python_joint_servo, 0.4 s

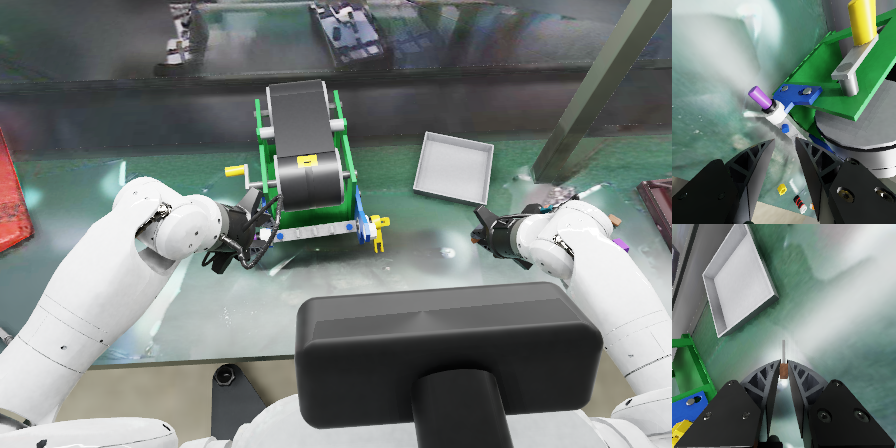R joints -92 -51 78 -96 111 27 -48, 436 -257 49, 49 21 -85, -58 -65 -50, 9. L joints 77 -42 -62 -110 -144 4 64, 418 150 143, 36 -39 -85, 70 -49 52, 35. Camera 11 48 872, 50 -3 -87, -5 -100 0
right.servo_j([-1.614, -0.895, 1.358, -1.669, 1.934, 0.470, -0.842])
right.gripper.move(0.009)
left.servo_j([1.339, -0.736, -1.078, -1.925, -2.520, 0.078, 1.115])
left.gripper.move(0.035)

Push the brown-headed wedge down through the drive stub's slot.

right.servo_j([-1.565, -0.971, 1.428, -1.624, 2.341, 0.451, -1.010])
right.gripper.move(0.000)
left.gripper.move(0.036)
